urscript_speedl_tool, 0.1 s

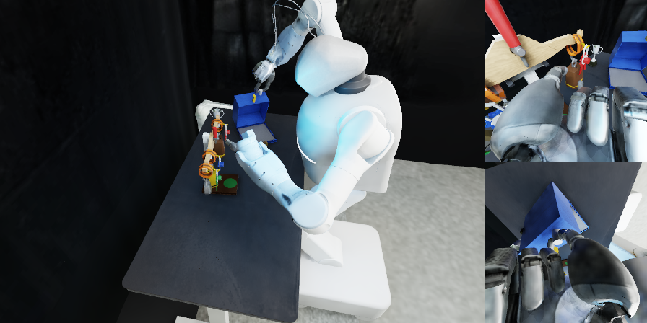R 100 750 1395, -13 98 14, 94 8 33, 16, tips -51 -81 195, -47 -103 195, -27 -76 98, -7 -80 92, 11 -87 83. L -46 761 959, -52 -5 85, 54 76 37, 39, tips -50 73 198, -49 121 198, -22 76 100, -3 78 94, 16 85 83. Camera 973, 0 67 74, 100 0 0

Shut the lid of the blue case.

speedl(in_tool([-0.056, 0.001, -0.009, -0.04, -0.09, -0.03]), a=5) # right
rq_move(255) # right
set_thumb([0.000, 0.000, 0.000]) # right
set_index([0.000, 0.000, 0.000]) # right
set_middle([0.000, 0.000, 0.000]) # right
set_ring([0.000, 0.000, 0.000]) # right
set_little([0.000, 0.000, 0.000]) # right
speedl(in_tool([0.000, 0.000, 0.000, 0.00, 0.00, 0.00]), a=5) # left
rq_move(148) # left
set_thumb([0.000, 0.000, 0.000]) # left
set_index([0.000, 0.000, 0.000]) # left
set_middle([0.000, 0.000, 0.000]) # left
set_ring([0.000, 0.000, 0.000]) # left
set_little([0.000, 0.000, 0.000]) # left
